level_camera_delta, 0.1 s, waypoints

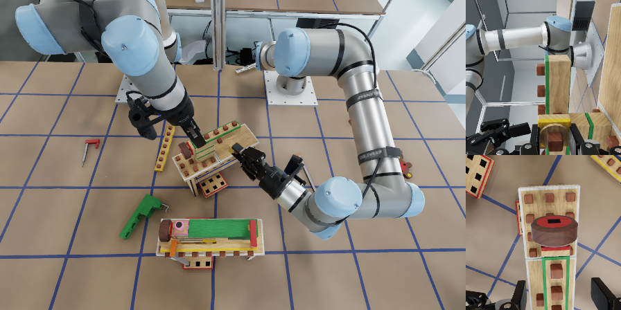R -80 502 351, 21 97 13, -52 0 86, 66. L 34 544 328, -72 0 69, 0 100 0, 30. Camera 809, 4 87 50, 100 -4 0

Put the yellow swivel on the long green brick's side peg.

R500500500500500500501 L485505504501500500470
